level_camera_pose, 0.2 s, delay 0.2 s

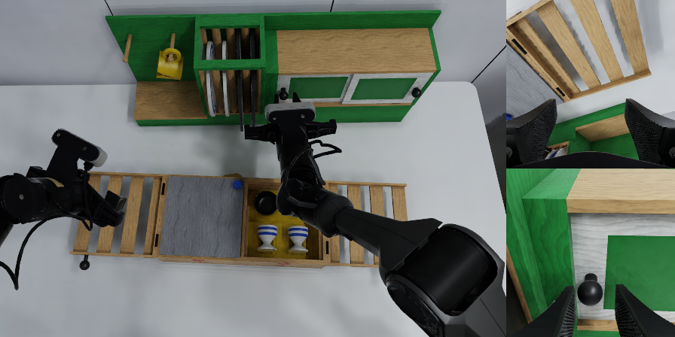R 60 656 380, -6 25 97, 100 0 7, 28. L -258 638 191, 18 93 33, -88 0 47, 70. Camera 799, 0 94 35, 100 0 0
R515664345494525597600500507028 L435659298518593533412500547070

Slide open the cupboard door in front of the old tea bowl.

R533663346494524597600500507028 L435659298518593533411500547070
